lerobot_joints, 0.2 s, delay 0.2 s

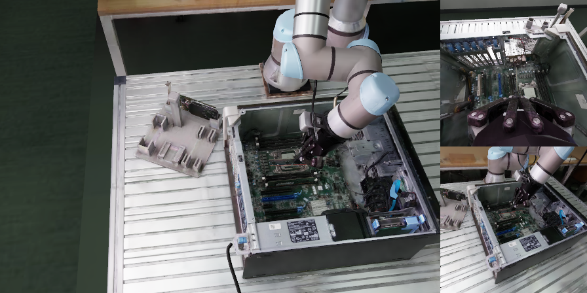R joints 77 -94 128 -126 -113 -95, 395 -61 132, -9 -39 -92, -99 14 3, 2. Camera 943 -330 1055, -55 6 -83, 11 99 0
{"j1.pos": 77.2, "j2.pos": -93.5, "j3.pos": 128.3, "j4.pos": -125.8, "j5.pos": -113.5, "j6.pos": -94.8, "grip.pos": 2}

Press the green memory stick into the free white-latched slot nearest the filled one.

{"j1.pos": 78.0, "j2.pos": -87.9, "j3.pos": 135.1, "j4.pos": -141.6, "j5.pos": -113.2, "j6.pos": -102.5, "grip.pos": 0}
